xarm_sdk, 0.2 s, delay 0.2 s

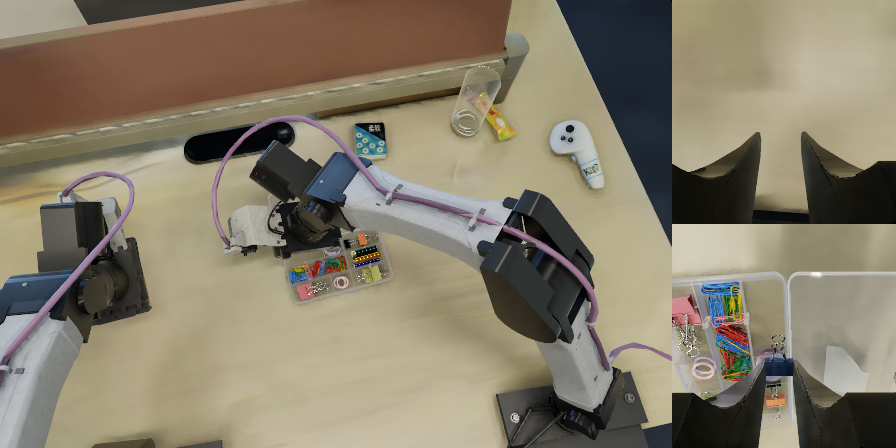R 313 30 53, 9 29 -95, 99 7 11, 20. L 241 303 109, 39 4 -92, 11 -99 0, 30. Camera 3 43 868, 38 -6 -92, -16 -99 0
right.set_servo_cartesian([312.7, 29.7, 53.4, 173.1, -16.4, 95.9])
right.set_gripper_position(198)
left.set_servo_cartesian([240.5, 303.3, 109.0, -179.8, -23.1, 6.0])
left.set_gripper_position(294)

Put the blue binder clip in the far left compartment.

right.set_servo_cartesian([305.9, 29.4, 36.0, 174.9, -15.3, 96.1])
right.set_gripper_position(80)
left.set_servo_cartesian([240.4, 303.4, 108.9, -179.7, -23.0, 6.0])
